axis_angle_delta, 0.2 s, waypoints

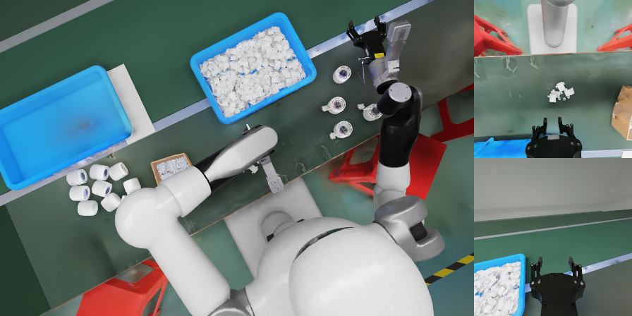R 512 -461 253, 93 -27 -26, -28 -96 0, 69. L 348 -23 77, 5 -2 -100, -1 100 -2, 29. Camera 288 68 1132, 4 -2 -100, -45 -90 0

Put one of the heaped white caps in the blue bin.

right position: 0.0 -0.1 0.0; rotation: 0.16 0.34 0.93 0.5
left position: -2.9 0.1 -2.2; rotation: 0.31 0.63 -0.71 3.0; gripper: 3.0
